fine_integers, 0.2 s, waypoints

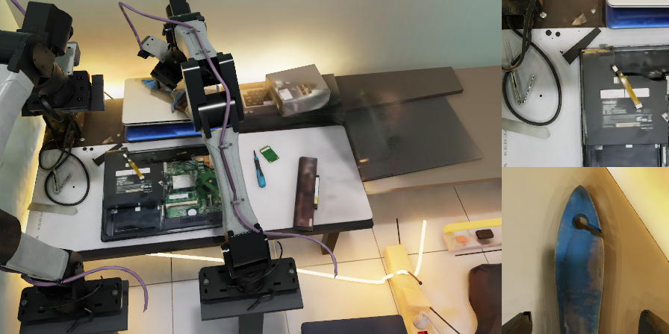R 532 -28 97, 28 41 -87, 83 -55 1, 50. L 273 121 297, 45 0 -89, -1 -100 -1, 90. Camera -380 -131 952, 58 -8 -81, -12 -99 0
53242,-2850,9687,-24879,-13408,-6705,4977,27274,12130,29698,-30531,215,-7197,8960

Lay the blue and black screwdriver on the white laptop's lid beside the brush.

52158,-3614,13125,-25172,-13005,-6597,5062,27275,12135,29702,-30529,215,-7198,8960
